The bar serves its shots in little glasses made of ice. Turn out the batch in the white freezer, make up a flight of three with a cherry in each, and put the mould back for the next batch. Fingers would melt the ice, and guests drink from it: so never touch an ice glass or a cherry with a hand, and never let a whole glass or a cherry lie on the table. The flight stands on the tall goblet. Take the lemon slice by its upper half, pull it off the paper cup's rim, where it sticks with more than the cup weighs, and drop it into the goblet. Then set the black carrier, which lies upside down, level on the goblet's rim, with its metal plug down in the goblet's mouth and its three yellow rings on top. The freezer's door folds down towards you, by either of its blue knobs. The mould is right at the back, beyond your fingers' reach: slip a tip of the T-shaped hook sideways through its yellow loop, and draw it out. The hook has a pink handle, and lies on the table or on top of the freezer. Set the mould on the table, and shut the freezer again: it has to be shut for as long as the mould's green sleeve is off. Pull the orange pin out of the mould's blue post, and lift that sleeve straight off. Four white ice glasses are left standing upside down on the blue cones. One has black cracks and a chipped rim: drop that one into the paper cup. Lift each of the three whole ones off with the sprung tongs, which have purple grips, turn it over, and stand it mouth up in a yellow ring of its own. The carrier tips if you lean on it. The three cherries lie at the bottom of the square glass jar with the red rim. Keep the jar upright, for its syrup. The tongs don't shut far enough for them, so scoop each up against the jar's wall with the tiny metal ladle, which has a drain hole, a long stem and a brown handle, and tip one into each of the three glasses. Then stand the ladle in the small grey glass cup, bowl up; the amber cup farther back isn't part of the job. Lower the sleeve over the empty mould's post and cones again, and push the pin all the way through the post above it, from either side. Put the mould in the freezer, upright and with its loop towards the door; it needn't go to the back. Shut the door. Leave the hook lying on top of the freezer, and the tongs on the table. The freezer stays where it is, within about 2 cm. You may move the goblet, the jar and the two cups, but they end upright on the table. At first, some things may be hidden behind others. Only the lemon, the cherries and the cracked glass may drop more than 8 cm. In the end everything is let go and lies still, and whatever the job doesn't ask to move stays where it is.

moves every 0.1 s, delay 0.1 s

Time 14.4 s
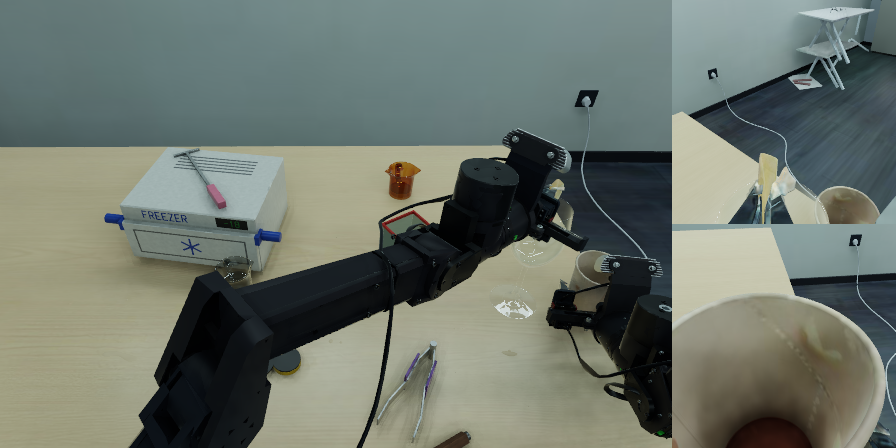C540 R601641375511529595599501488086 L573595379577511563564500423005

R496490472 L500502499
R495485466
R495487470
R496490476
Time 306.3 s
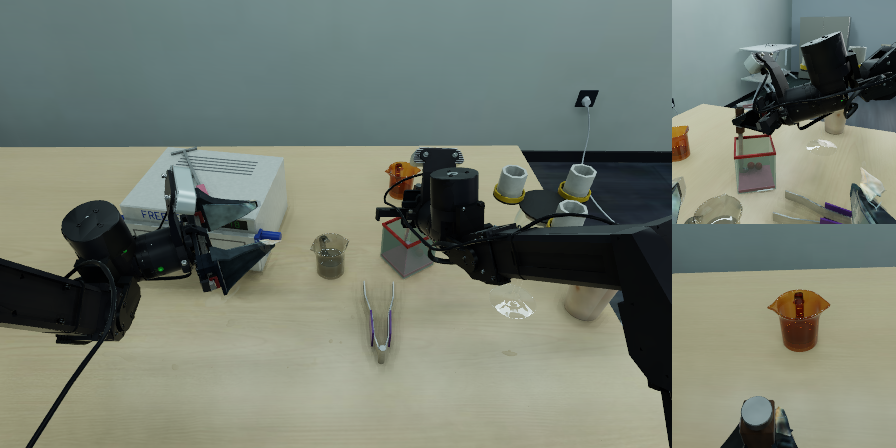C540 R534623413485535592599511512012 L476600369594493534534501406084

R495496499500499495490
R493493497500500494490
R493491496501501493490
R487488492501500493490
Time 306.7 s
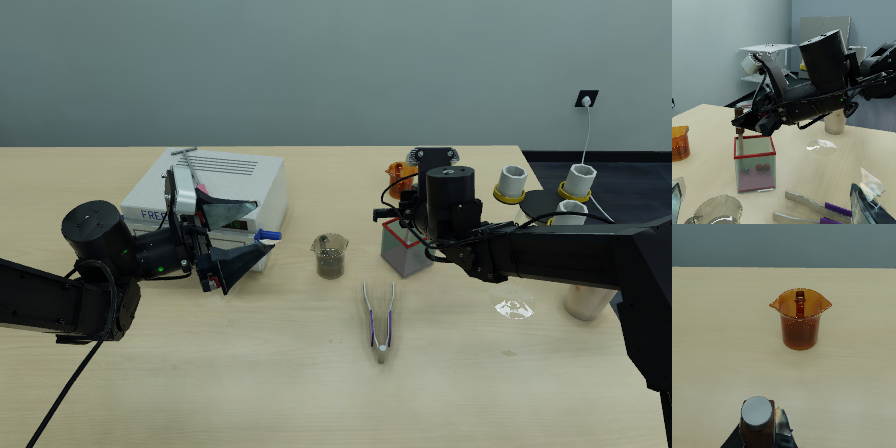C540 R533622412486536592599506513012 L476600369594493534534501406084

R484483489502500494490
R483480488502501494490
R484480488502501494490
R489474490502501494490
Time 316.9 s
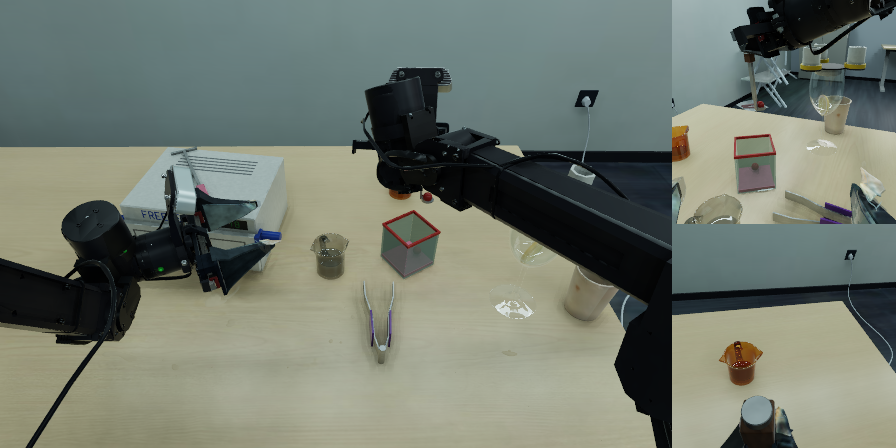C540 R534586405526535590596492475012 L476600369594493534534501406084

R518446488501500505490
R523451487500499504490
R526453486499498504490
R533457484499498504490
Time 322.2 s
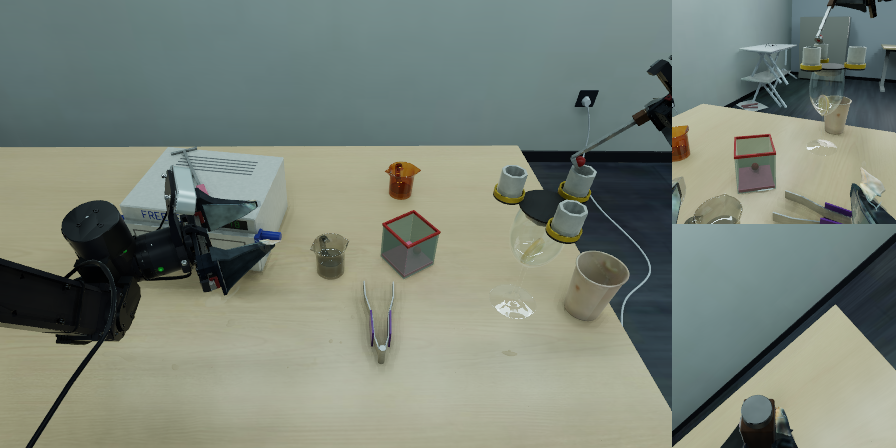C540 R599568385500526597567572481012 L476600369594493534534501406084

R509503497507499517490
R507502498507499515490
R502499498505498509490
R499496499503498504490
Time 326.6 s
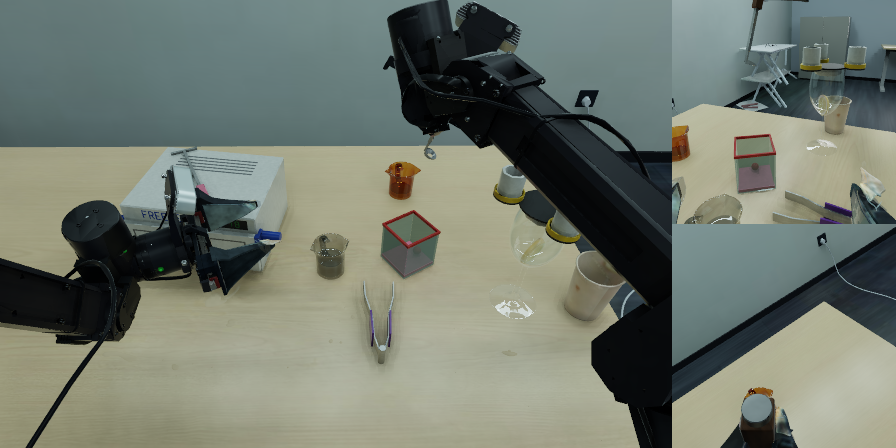C540 R540576405541534585583525450012 L476600369594493534534501406084

R479545508499509480490
R488533505501507486490
R496527503502505491490
R501519501503504496490
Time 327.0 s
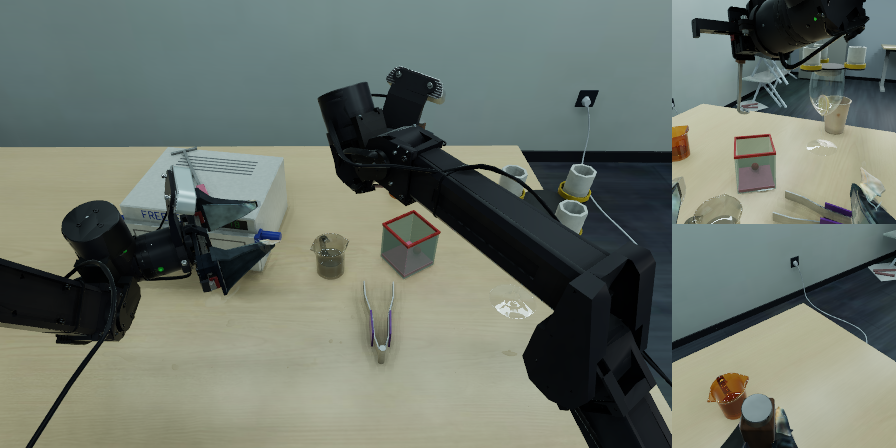C540 R532593407552526581583507445012 L476600369594493534534501406084

R503513500503503499490
R503505499501501500490
R502502500499499500490
R501498500
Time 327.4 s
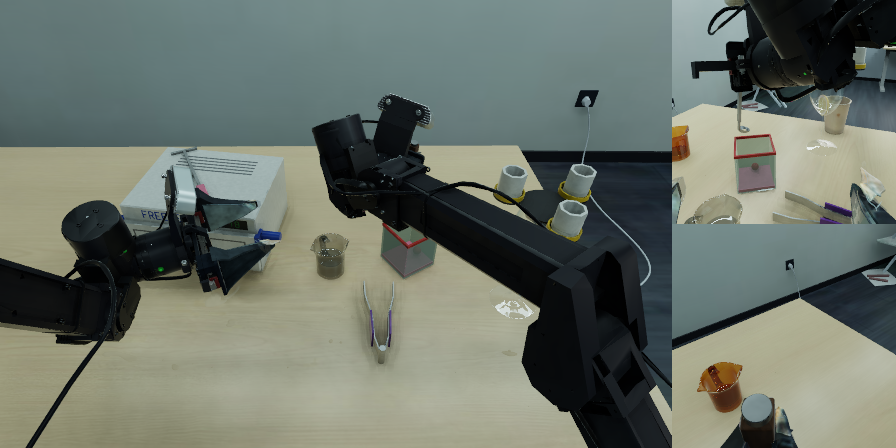C540 R532599408553525581582506444012 L476600369594493534534501406084

R501497500
R502496499
R502496499
R501496499
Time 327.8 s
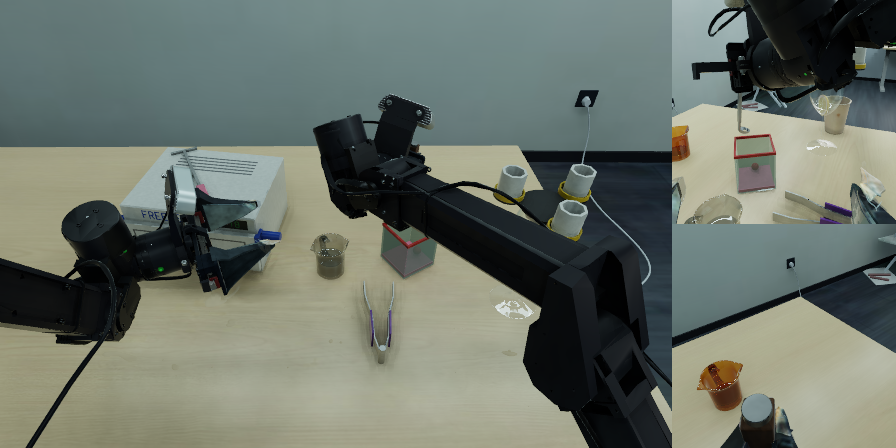C540 R532599408553525581583506444012 L476600369594493534534501406084

R501496500
R502496500
R502495500
R501495499
R501496499
R501496500
R502495500
R502495500
R501496499
R501496499
R501496500
R502496500
R502496499
R501496499
R501496500
R502495500
R501495500
R501496499
R502497499
R502497499
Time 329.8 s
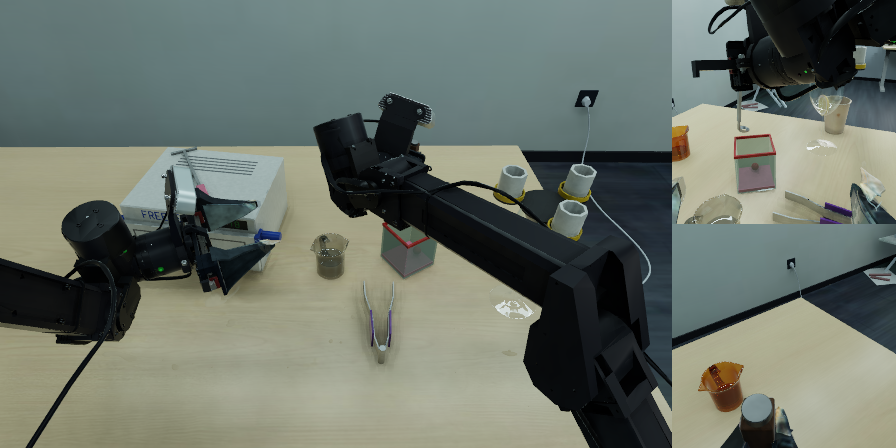C540 R532599408553525581583506444012 L476600369594493534534501406084

R501496500
R501495500
R502495500
R502497499
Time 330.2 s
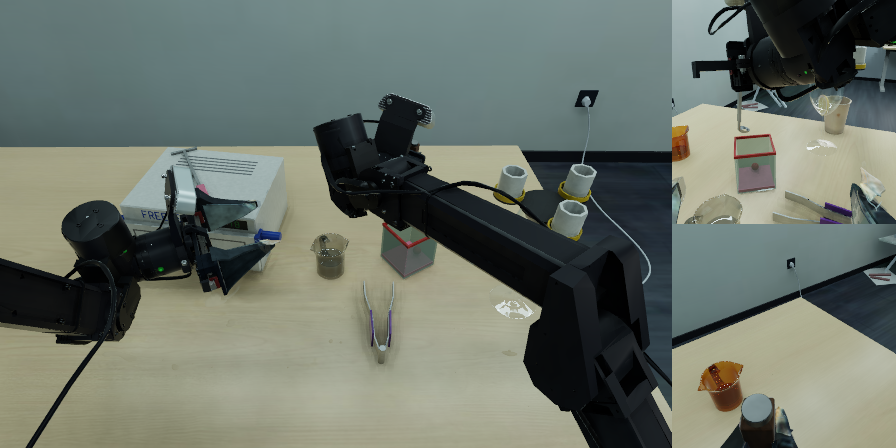C540 R532598408553525581583506444012 L476600369594493534534501406084

R501497499
R501497499
R501496500
R502496500
R503506501499500502490
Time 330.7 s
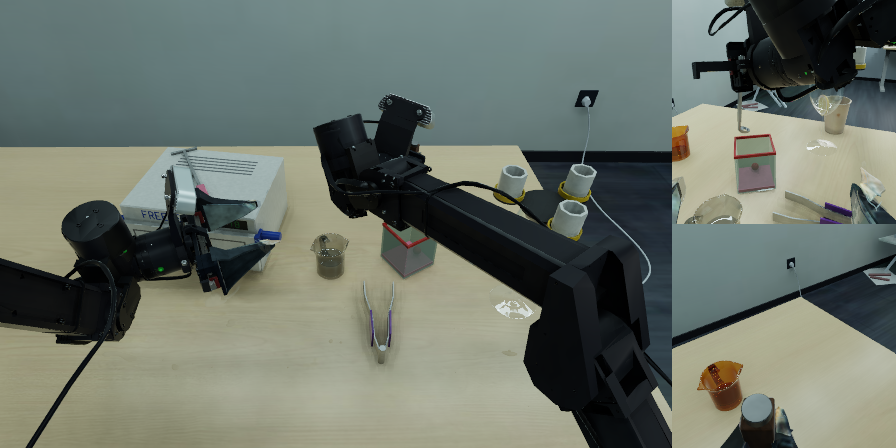C540 R532598408553525581583506444012 L476600369594493534534501406084

R505516502497500504490
R507532504495499506490
R508545505494499506490
R503547505495499505490
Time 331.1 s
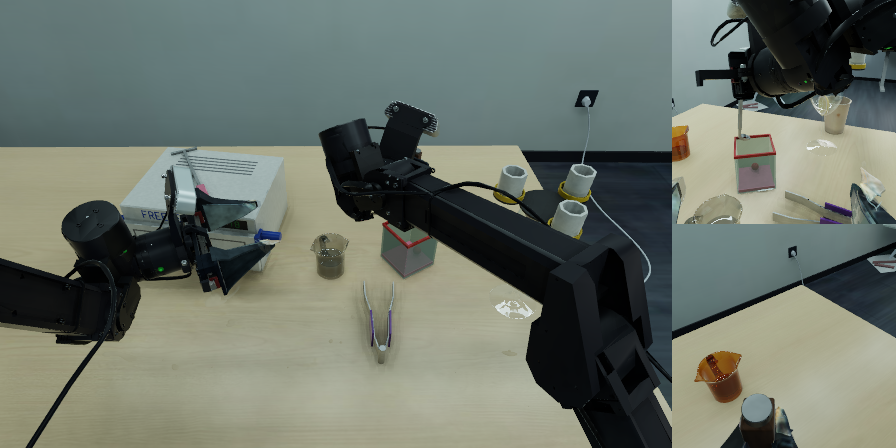C540 R534608409551532580583508444012 L476600369594493534534501406084

R499540505498500504490
R498527504
R497519502
R499513501
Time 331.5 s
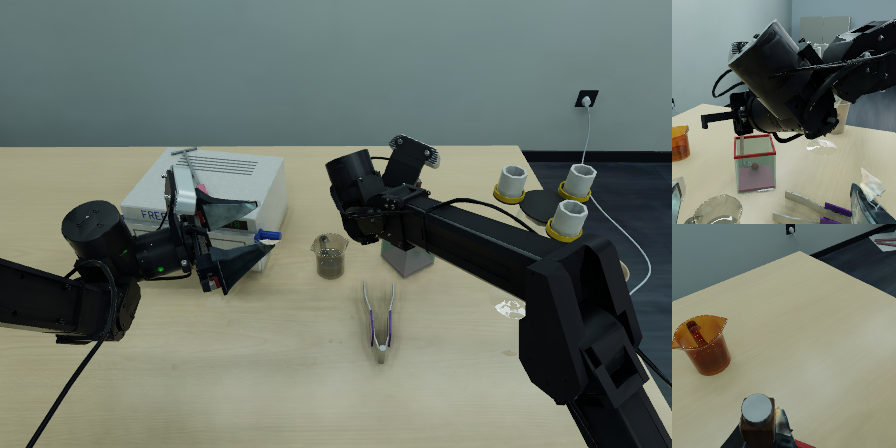C540 R535619410551535579582509443012 L476600369594493534534501406084

R499512500
R502510497
R506506495
R507502494
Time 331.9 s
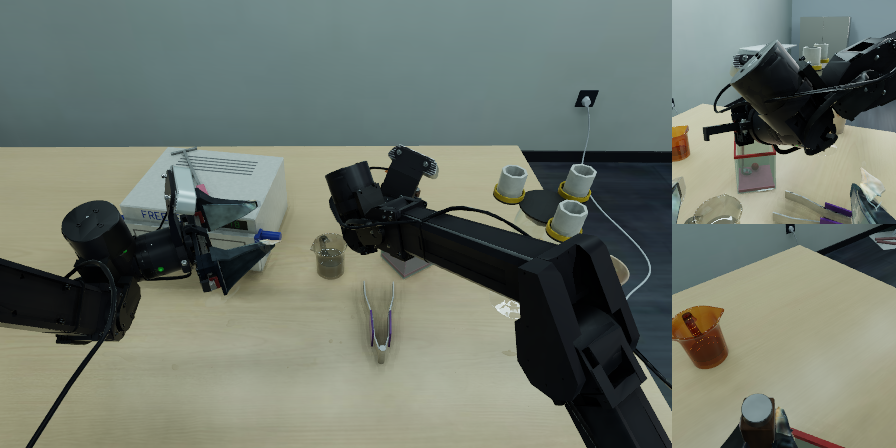C540 R535622409551534579582511443012 L476600369594493534534501406084

R508502493
R508502492
R509502492
R509502493
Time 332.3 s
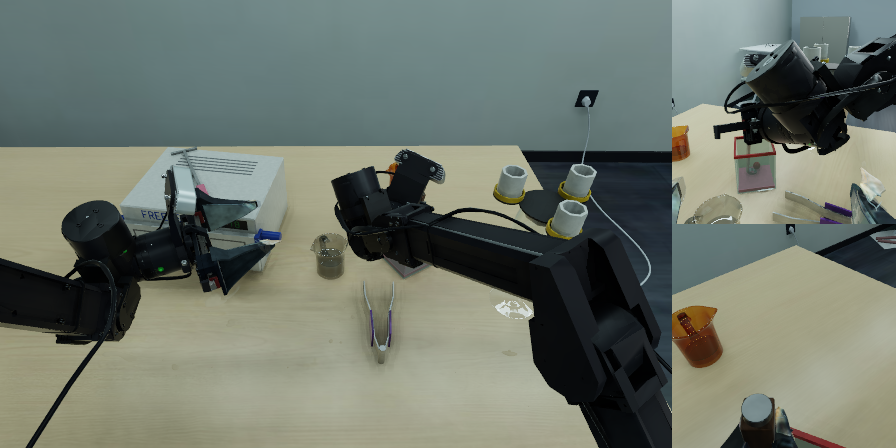C540 R537622407550534580582512444012 L476600369594493534534501406084

R509502494
R508502494
R508502493
R508502493
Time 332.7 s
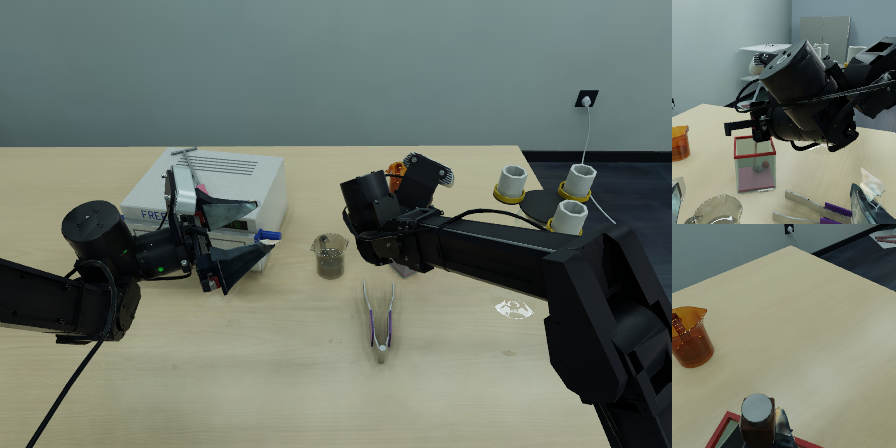C540 R540622405550534580582512444012 L476600369594493534534501406084

R508502494
R506502496
R504502498
R500499500497499497490
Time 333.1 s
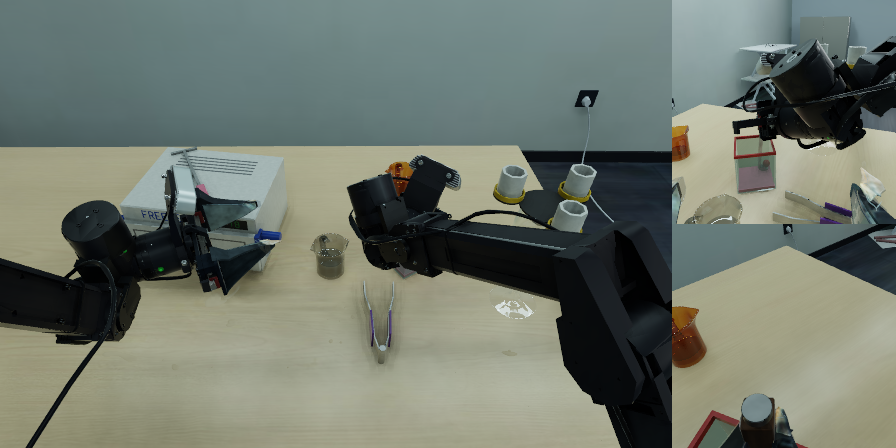C540 R541622403550534580582512444012 L476600369594493534534501406084

R498496501496500496490
R495492502495500495490
R494492502494500493490
R491489503494501491490
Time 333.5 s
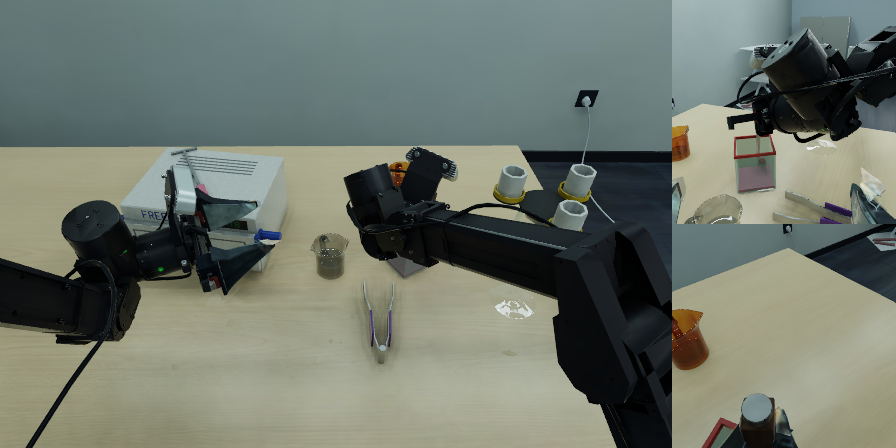C540 R540619405551535579582507444012 L476600369594493534534501406084

R488487503494501490490
R489479499496501490490
R491473496499502489490
R494462492503502488490
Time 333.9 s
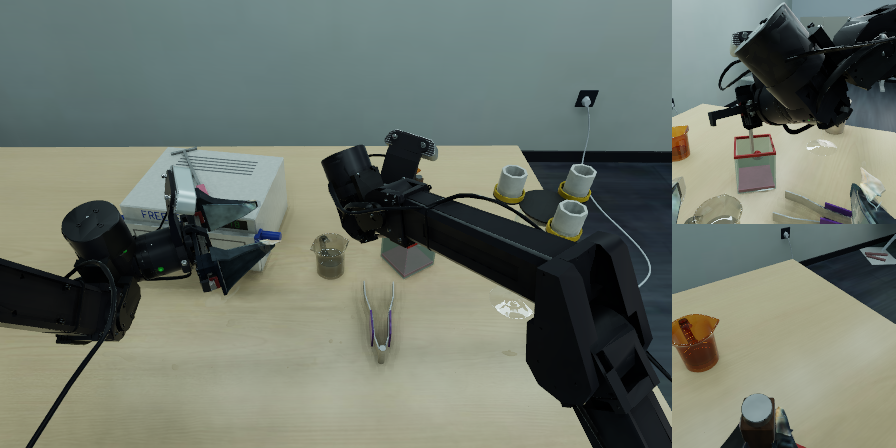C540 R534611406554532578583497444012 L476600369594493534534501406084

R494456489506502487490
R496460491506502489490
R498463493507502493490
R501479496504502496490
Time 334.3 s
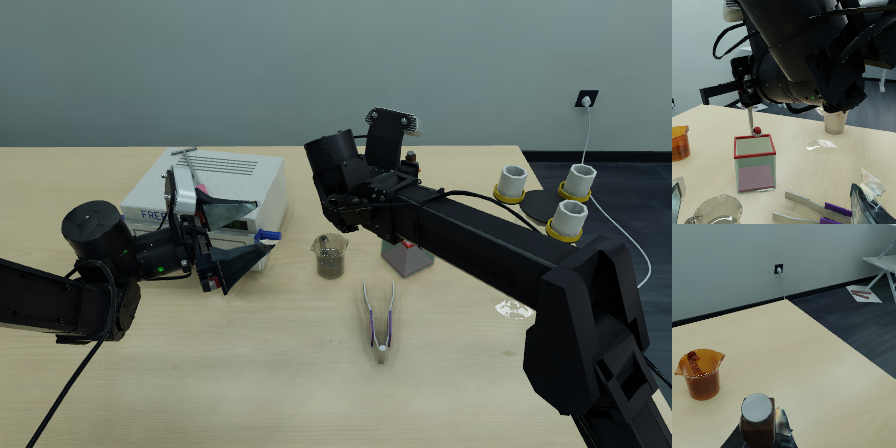C540 R531598404557519580582491443012 L476600369594493534534501406084

R503490498501502497490
R503495498
R503496498
R503498498
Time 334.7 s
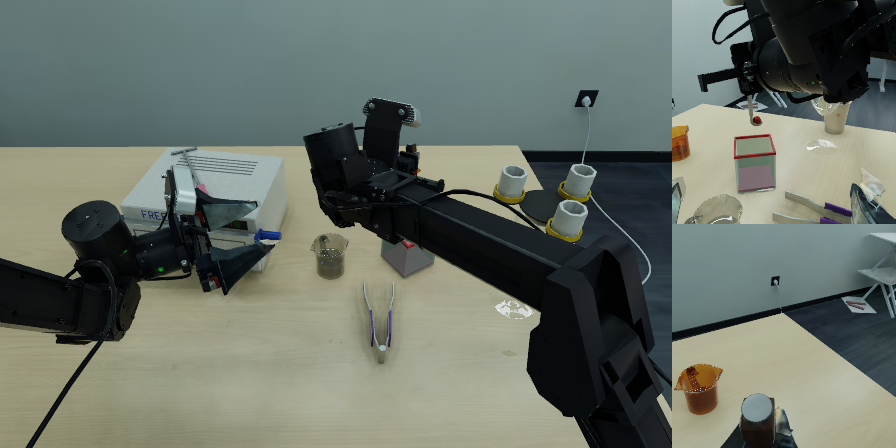C540 R531596404558517579581491442012 L476600369594493534534501406084

R503498498
R503498498
R503498498
R503498499
R503498499
R502498499
R502498499
R502498499
R502498499
R502497499
R502498499
R502498499
R502498499
R501498499
R501498499
R502497499
R501497499
R501498499
R501498499
R502497499
R499489495500499501490
R497481490500497502490
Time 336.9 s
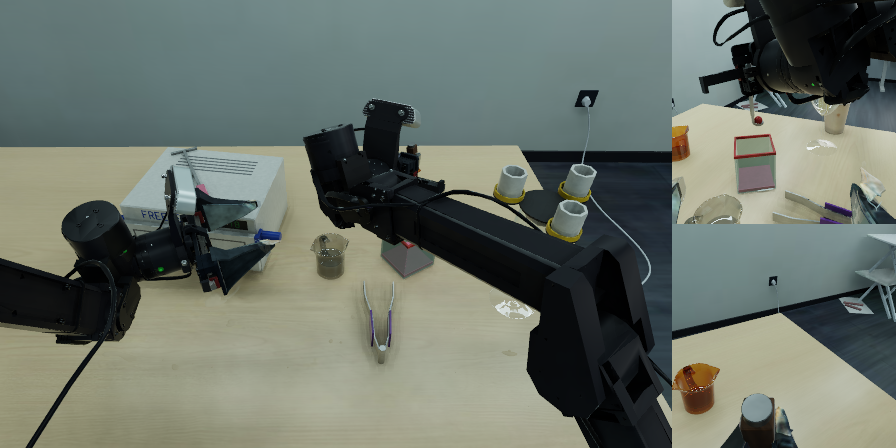C540 R532596403559518579581489442012 L476600369594493534534501406084

R494466480500495504490
R491456473499492506490
R495452468498491506490
R499451466498491506490
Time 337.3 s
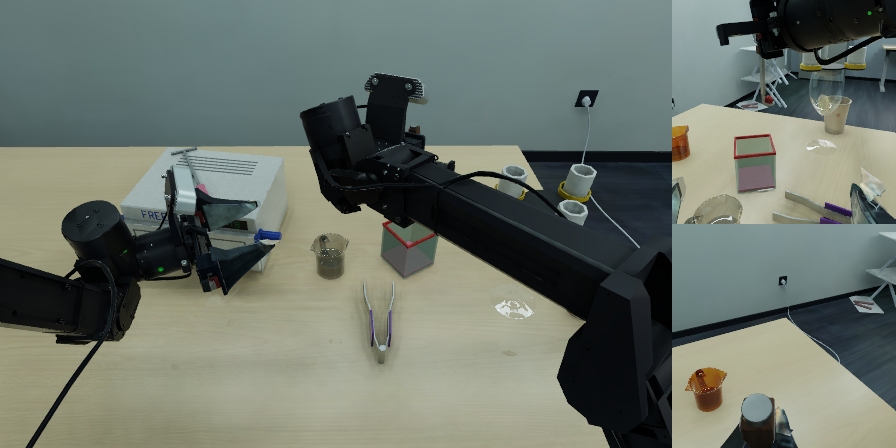C540 R529580394552521583586493449012 L476600369594493534534501406084

R510454466498491506490
R516458466497491506490
R526463468497491506490
R534469470497491505490
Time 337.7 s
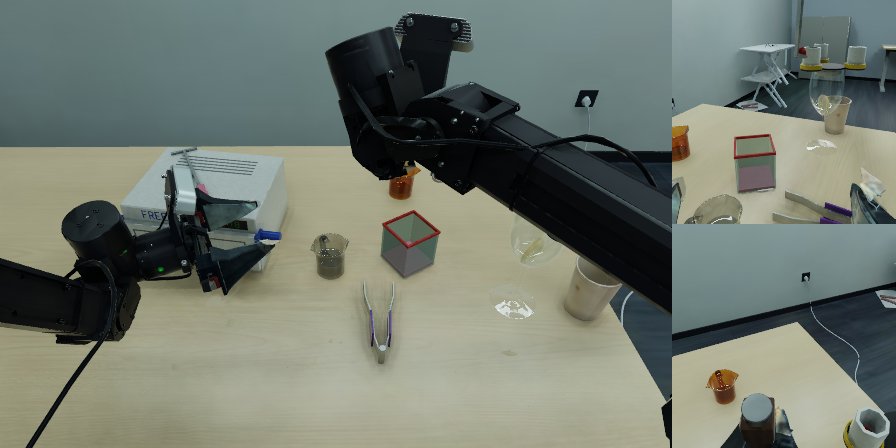C540 R535561380540526588591500458012 L476600369594493534534501406084

R543478475497491505490
R547483478497490505490
R549488483497489505490
R549490486498489506490
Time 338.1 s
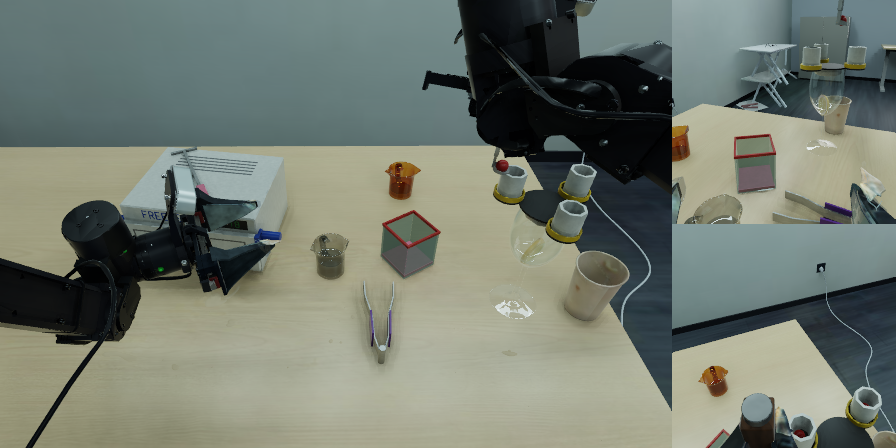C540 R556552371530531590594505467012 L476600369594493534534501406084

R539497492500490505490
R529502495500491504490
R512510501500492502490
R500515503501494501490
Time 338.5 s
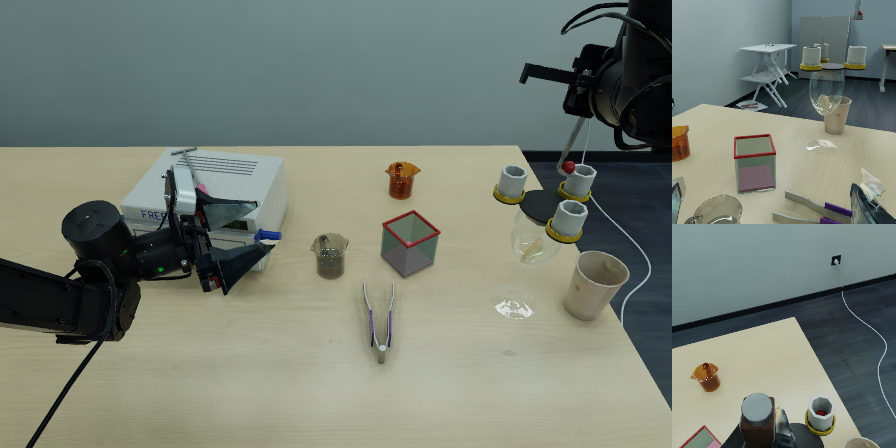C540 R570552368521533592596510474012 L476600369594493534534501406084

R496514503500497500490
R498509501498499500490
R499503500
R498502500
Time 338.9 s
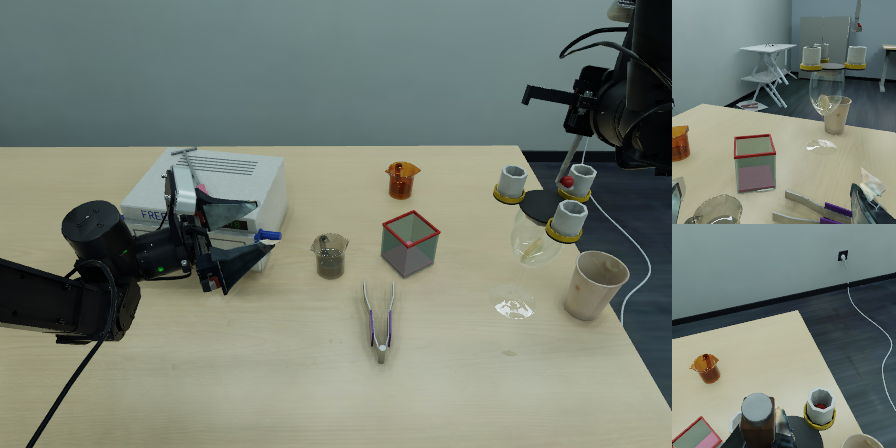C540 R570557368520535592597509476012 L476600369594493534534501406084

R498500501
hold
hold
R498500501
R498500501
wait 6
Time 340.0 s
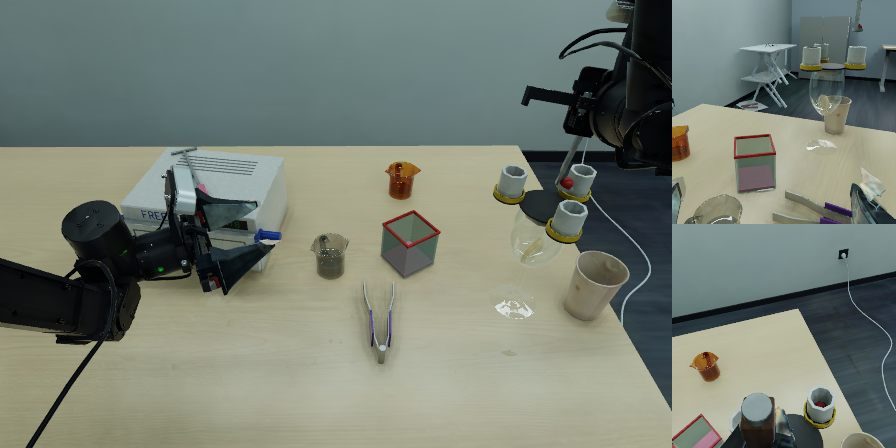C540 R570557368519535592597509476012 L476600369594493534534501406084

hold
R504504499501500505490
R509507498503500510490
R514509497505500514490
R514507497506500515490
R514505496507500517490
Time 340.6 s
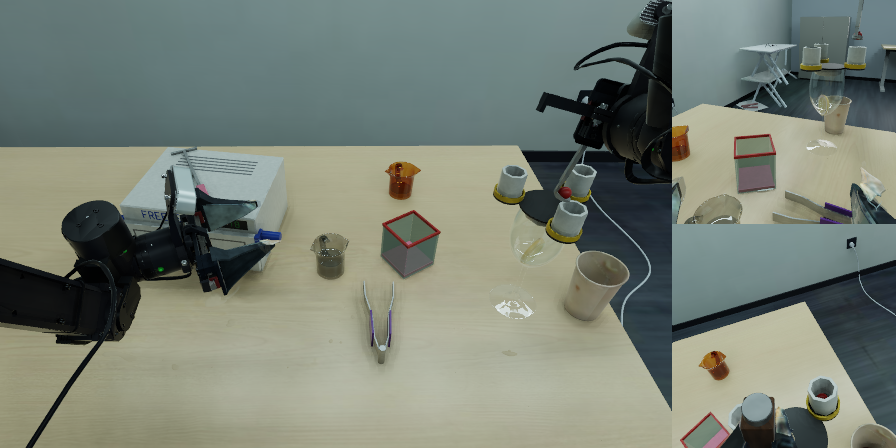C540 R574561367514535593594524476012 L476600369594493534534501406084

R514505496507500518490
R515504496507499519490
R514503496507499519490
R513504496507499519490
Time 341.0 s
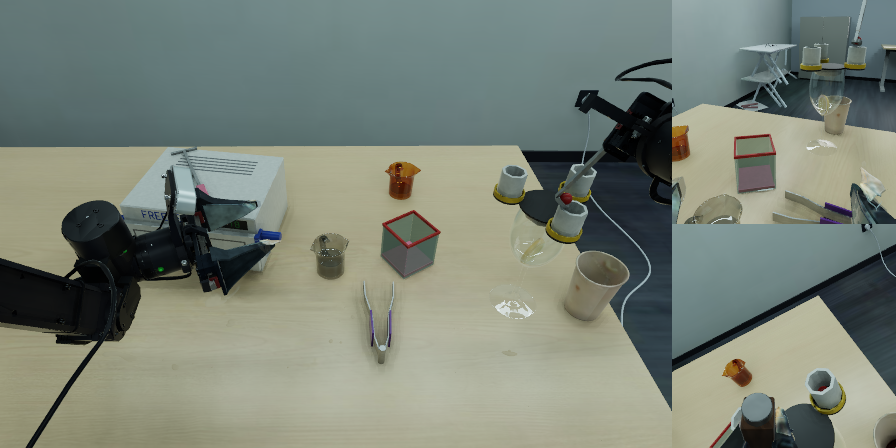C540 R581564366507532595586546478012 L476600369594493534534501406084

R513504497507499519490
R513505497507499519490
R512504496507499519490
R511505496507499519490
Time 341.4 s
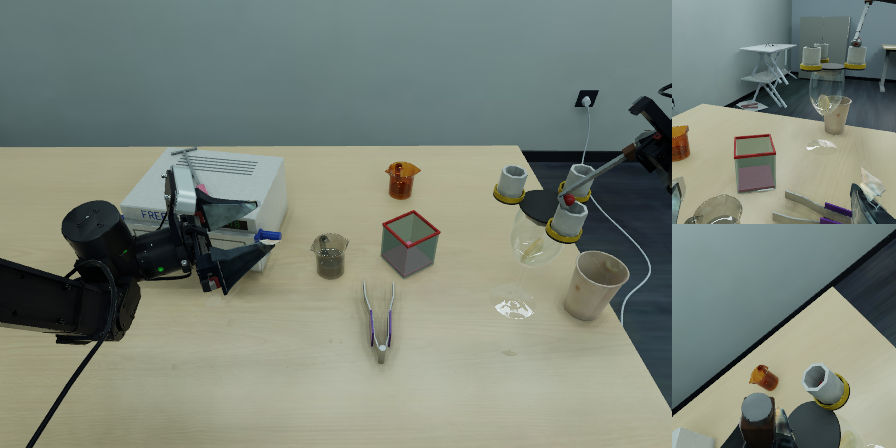C540 R587567364501527596571567480012 L476600369594493534534501406084

R511505497507499519490
R510505498507498517490
R508504498506499515490
R503500498504499509490
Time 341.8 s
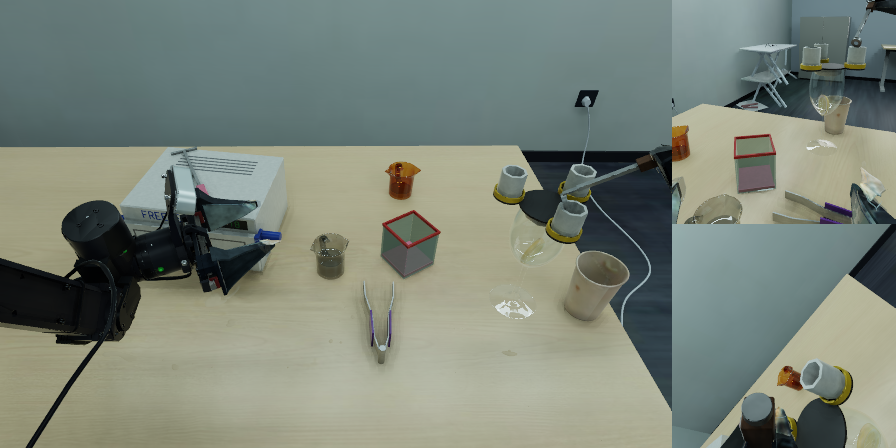C540 R591571363496521598555582484012 L476600369594493534534501406084

R500497499503499504490
R500497499
R500498500
hold
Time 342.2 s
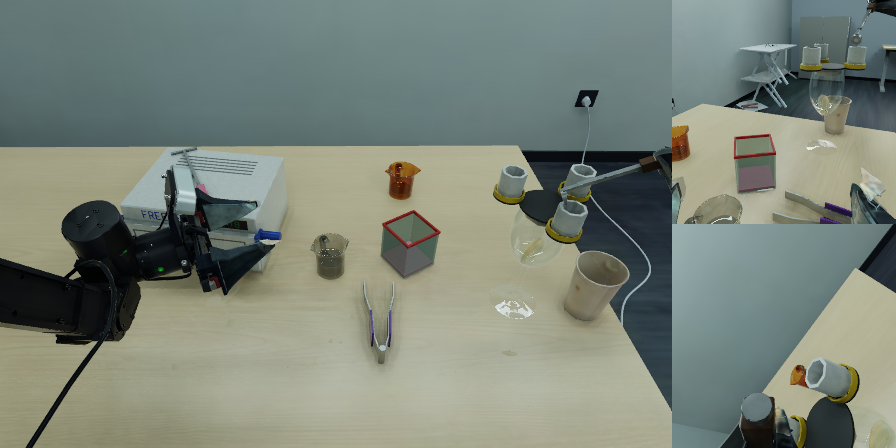C540 R591571363494520598551585486012 L476600369594493534534501406084

hold
hold
hold
hold
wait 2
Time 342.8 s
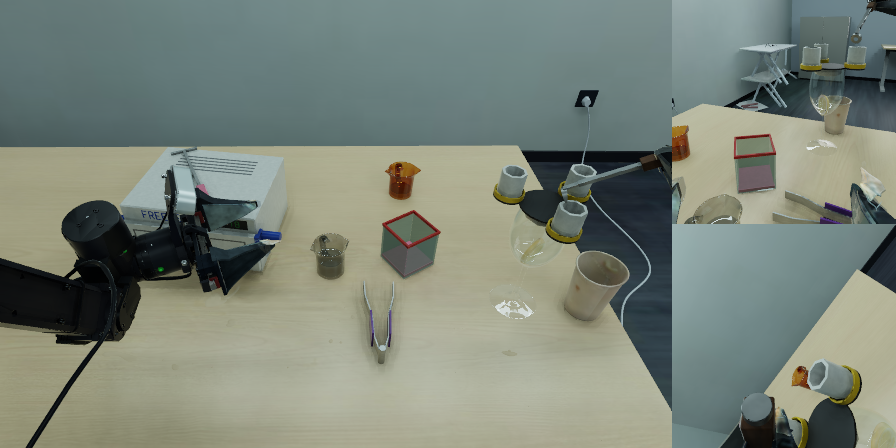C540 R591570363494519598552585487012 L476600369594493534534501406084

hold
R497493500499500496490 L505495500496499497460
R494485501498500493490 L510491500492497493460
R489479502497501493490 L520483499486493486460
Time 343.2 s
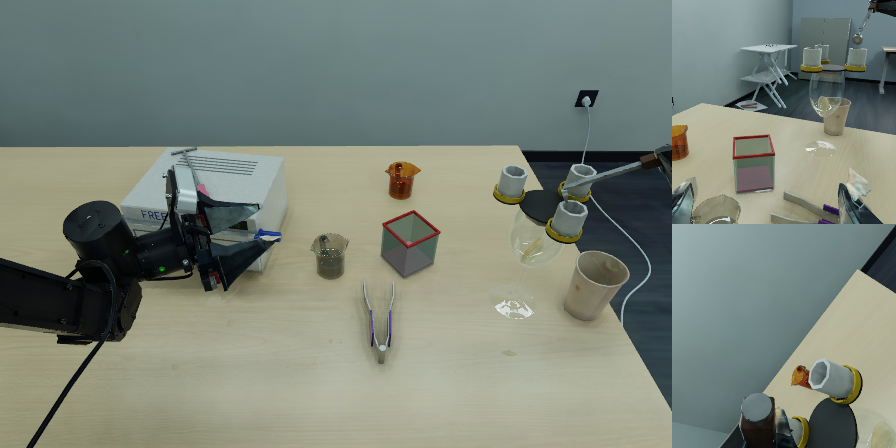C540 R590567363494519598555583488012 L478599369593492536535495407053

R486481503494502495490 L525475499482490481475
R471494505490502509490 L529469500479488477488
R458505506486503523490 L528468501477487475500
R449513506483504532490 L526470502476487475500
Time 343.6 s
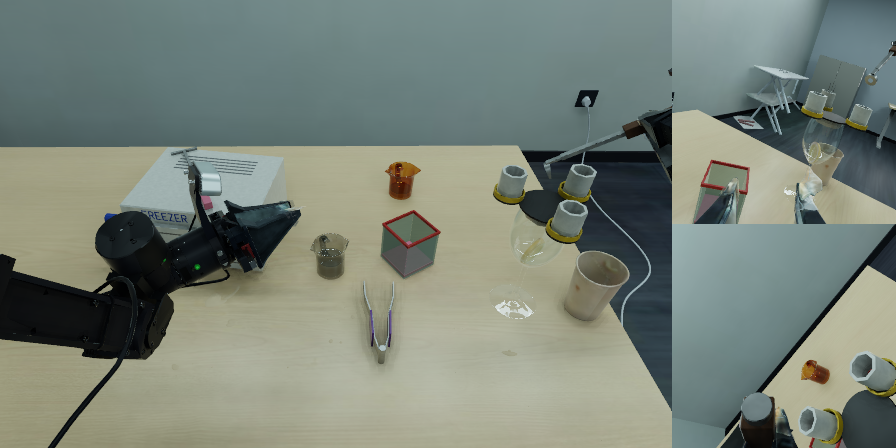C540 R577561365491526596548586481012 L490590369584480551542463417029

R447514506483505535490 L524472502477487476500
R447514506483506537490 L516480503481489481500
R447515507483506537490 L510486503486492486500
R447517506483506537490 L504494502493496493500
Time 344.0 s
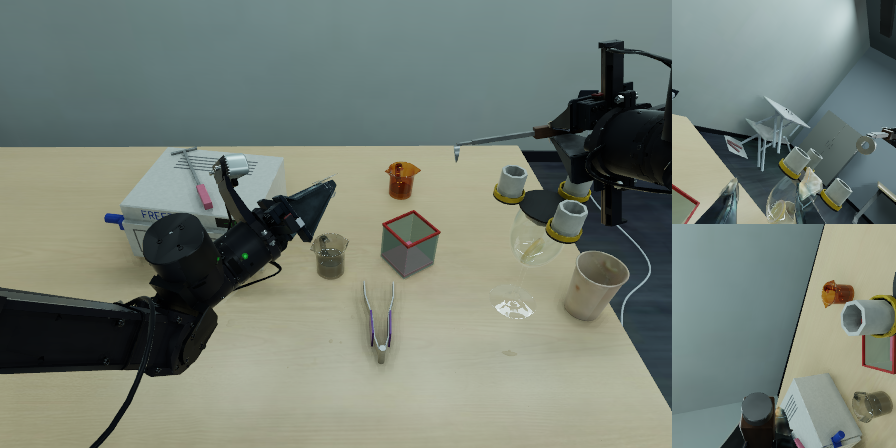C540 R554565367479540589507591460011 L498583369570475567539435435029

R446518506483505537490 L502498500498500498500
R447521506483505536490
R447523507484504537490 L501498499
R449526508485504538490
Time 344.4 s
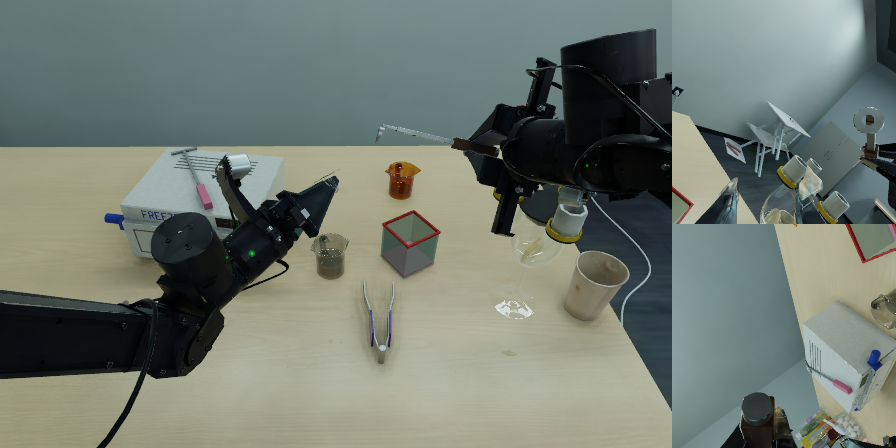C540 R533573369463547580466574442011 L498583369569475568539433436029

R451530508485504538490
R460536507486503537490
R468538505487502536490
R480528504491501528490
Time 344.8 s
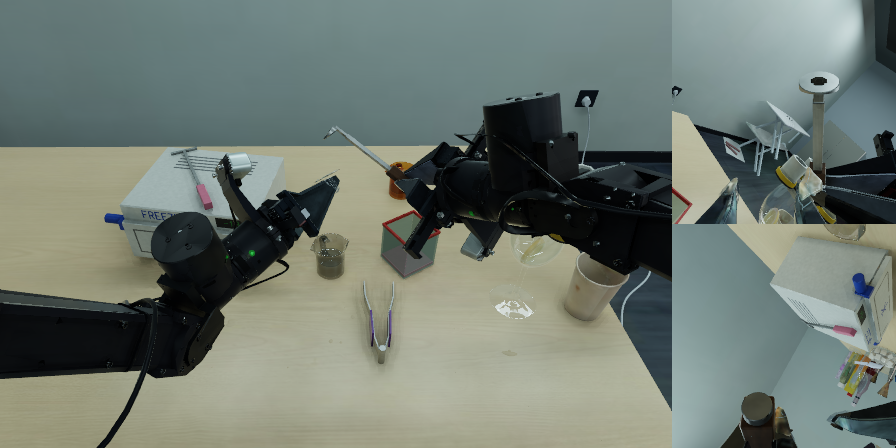C540 R517588370446542573438539432011 L498583369569475568538433436029

R489517504494501521490
R498508502497502511490
R502506500497503503490
R502504500
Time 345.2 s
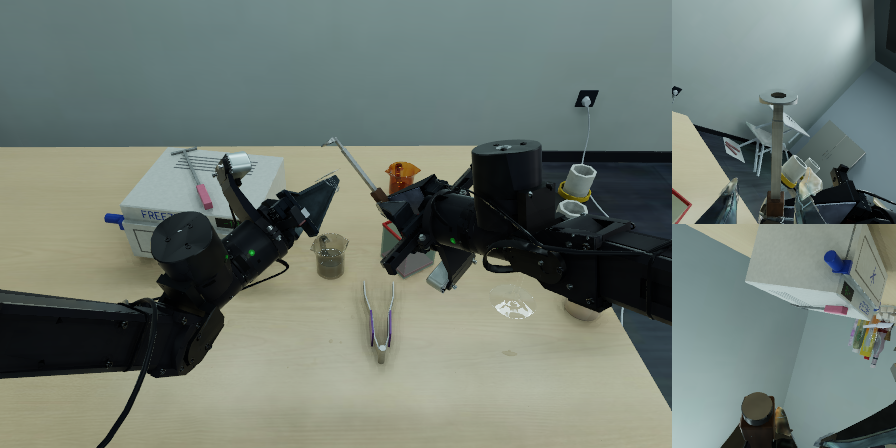C540 R515593371440537572432524431011 L498583369569475568538433436029

R502503500
R502502501
R502501501
R502501500
R502502500
R502501501
R502501501
R502501500
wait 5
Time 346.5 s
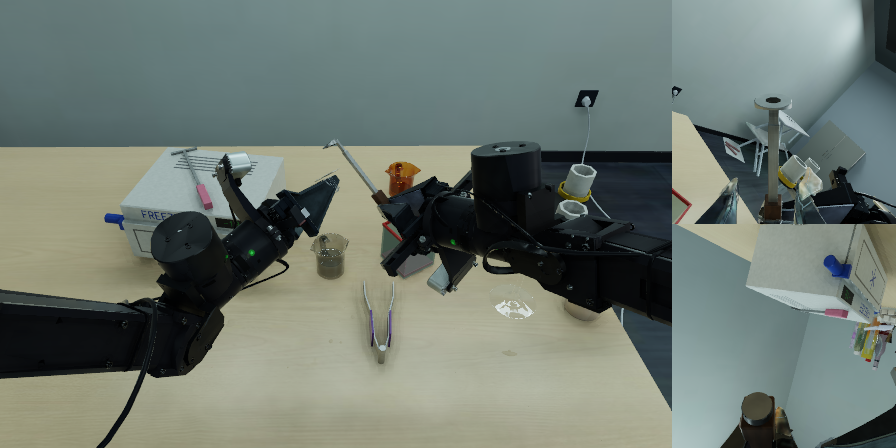C540 R515594371441538572431524431012 L498583369569475568538433436029

hold
hold
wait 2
L505497505501499500500
L510494510502499499500
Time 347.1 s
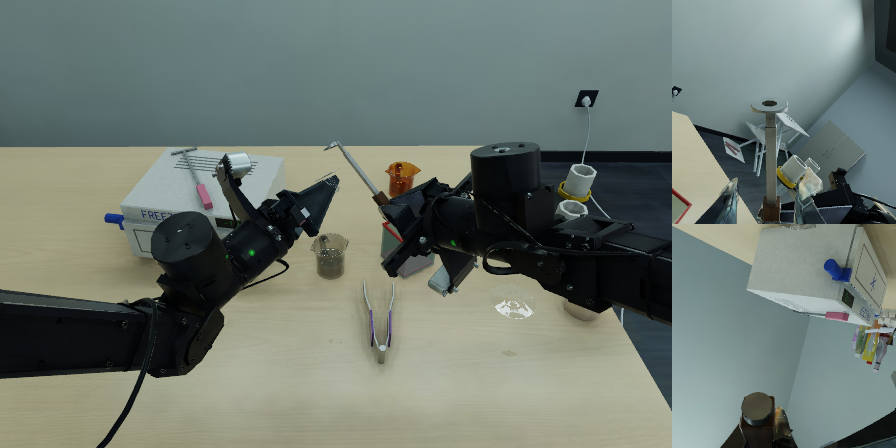C540 R515594371442538572431524431012 L498582369569474567538434435029

L515495514502499500500
L516498516502499500500
L515499515
L513500513
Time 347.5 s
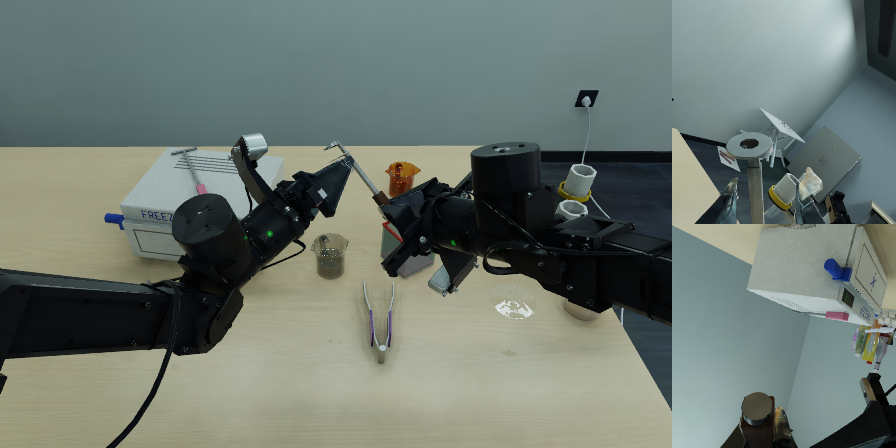C540 R515594371442538572431524431012 L504578375569470566537435433029

L508502508
L503504504
L501506502
L501505501
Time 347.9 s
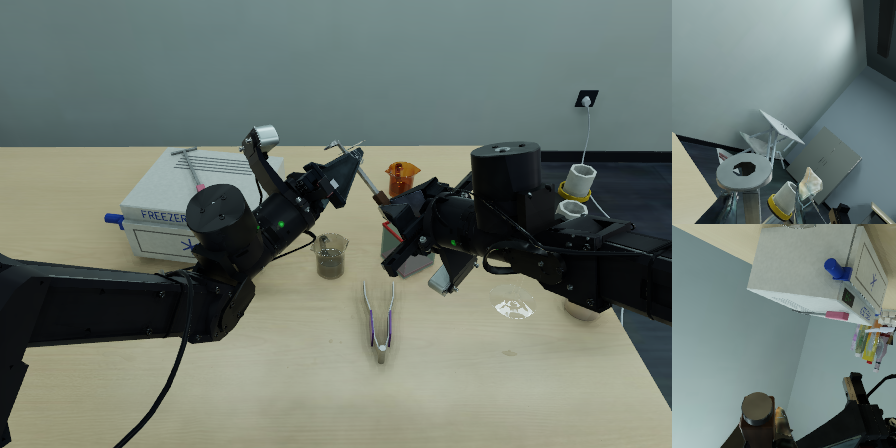C540 R515594371442538572431524432012 L506578376569470566537436433029

L501505501
L501505502
L501505502
L501505501
L501505501
L501505502
L501505502
L501505501
L501505501
L501505501
L501505502
L501505502
L501505501
L501504501
L501503501
L501504501
L501504501
L501503501
L501503501
L501504501
L501503501
L501504501499499501500
L502505501
L502505501
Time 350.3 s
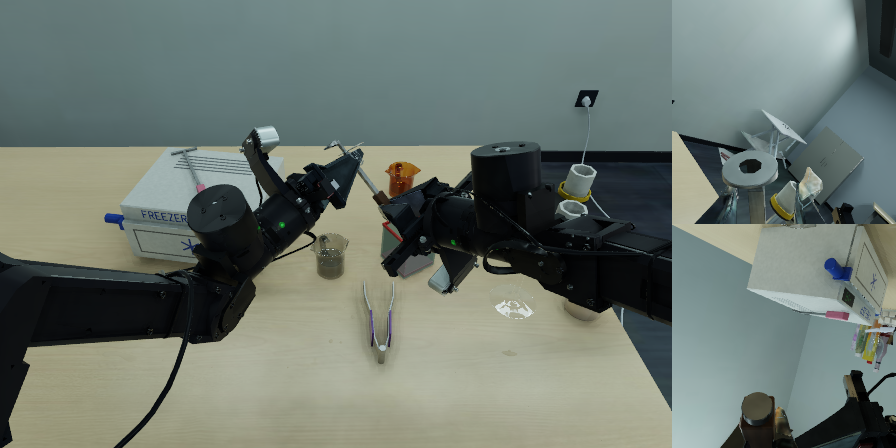C540 R515594371442538572431524432012 L506578377568471567538435434029

L501504501
L501504501
L501503501
L501503501
L501504501
L501504501
L501503501
L501503501
L501503501
L501503501
L501503501
L501503501
hold
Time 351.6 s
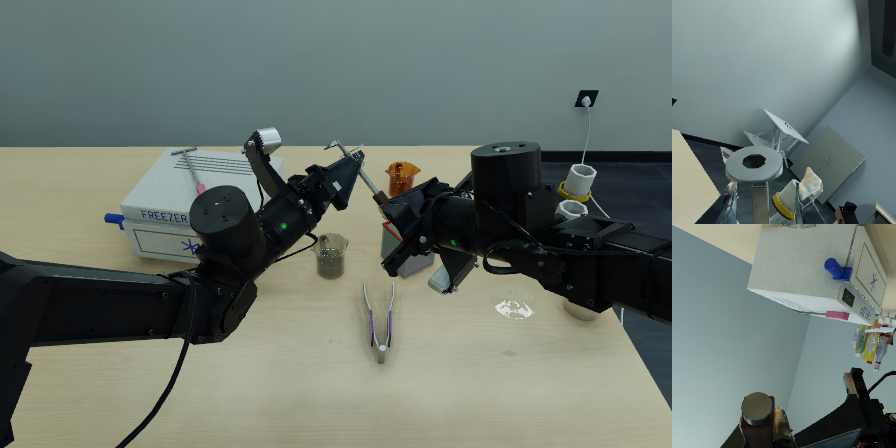C540 R515594371442538572431524432012 L506579377568472567538435434029

hold
hold
L500500500500500500471
L500500500500499500471
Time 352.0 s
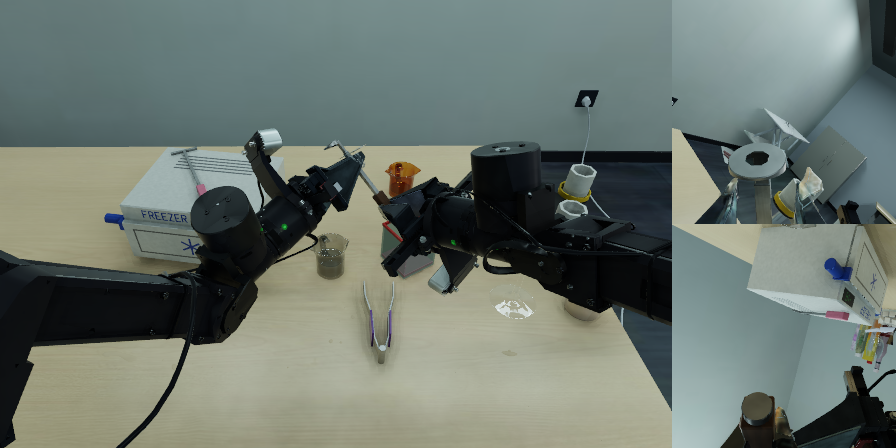C540 R515594371442538572431524432012 L506579377568472567538435434016

L500499500500500500484
L500499499500500500494
L500500499500500501494
L500500499500500501494
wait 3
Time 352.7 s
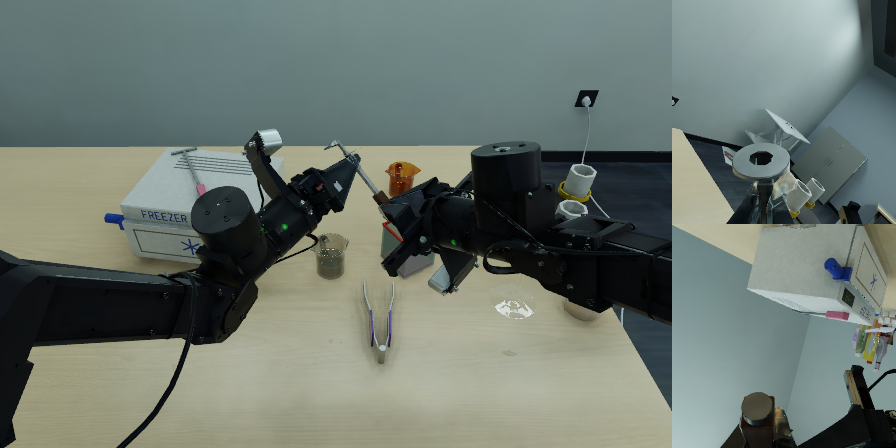C540 R515594370442538572431524431012 L506580377568472568539435435007

hold
hold
hold
R500500501500500500539
